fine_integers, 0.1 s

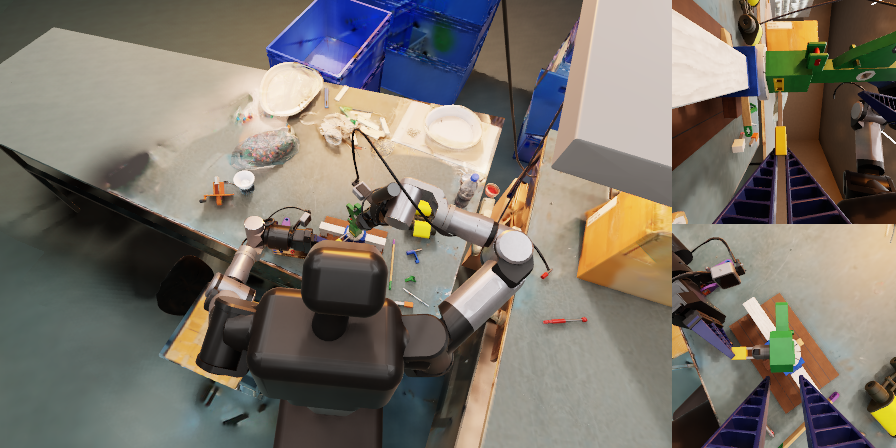R 416 -77 210, 35 36 -86, 71 -70 0, 30. L 373 12 96, -1 -100 1, 0 1 100, 10. Camera -172 -22 1221, 49 3 -87, 8 -100 1
41601,-7698,21042,-26290,-10975,-7097,3027,37307,1156,9586,15650,-81,-65,957

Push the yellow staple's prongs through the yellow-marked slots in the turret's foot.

41606,-7698,21030,-26291,-10983,-7107,3148,37702,759,9492,15684,-71,-20,0
